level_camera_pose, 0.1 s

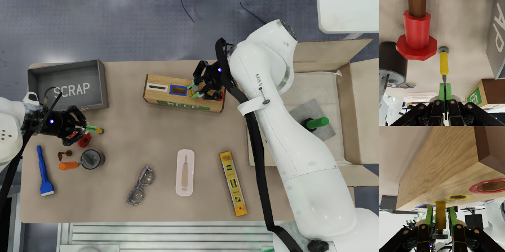R 3 803 210, -67 70 -26, 37 1 -93, 28. L -339 815 84, 57 82 -6, 11 0 99, 4. Camera 904, -1 99 11, 100 1 0
R501701302433570474537501407028 L415704271557582494511500599004

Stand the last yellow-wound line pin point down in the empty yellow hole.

R501700302433570474537500407027 L415704271557582493511500599000
